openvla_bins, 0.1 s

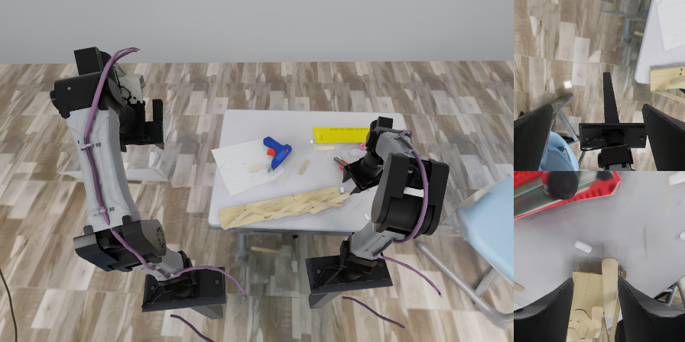R 297 47 907, 5 44 89, 38 82 -43, 43. L -274 -63 689, -2 8 100, 100 -7 3, 87. Camera 863, -3 -52 -85

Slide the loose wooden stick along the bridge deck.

128 129 129 127 128 129 130 128 128 128 128 128 128 255
